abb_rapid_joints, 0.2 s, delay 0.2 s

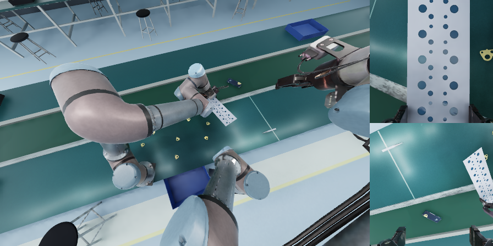R joints 44 -128 109 -95 -71 -42, 370 -370 451, 51 -5 -86, 0 100 -6, 88. L joints 44 -66 102 -147 -104 -82, 518 -138 128, 7 -41 -91, -54 75 -38, 81. Camera 61 5 778, 38 5 -92, 6 -100 -3
T_ROB_R: MoveAbsJ [44.5,-127.7,109.4,-95.5,-71.4,-41.9], vmax, fine, tool0;
T_ROB_R: g_MoveTo 87.6;
T_ROB_L: MoveAbsJ [43.5,-65.6,101.8,-146.9,-103.9,-82.1], vmax, fine, tool0;
T_ROB_L: g_MoveTo 80.6;

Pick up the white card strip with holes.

T_ROB_L: MoveAbsJ [54.4,-83.3,127.2,-169.1,-113.4,-64.7], vmax, fine, tool0;
T_ROB_L: g_MoveTo 67.3;
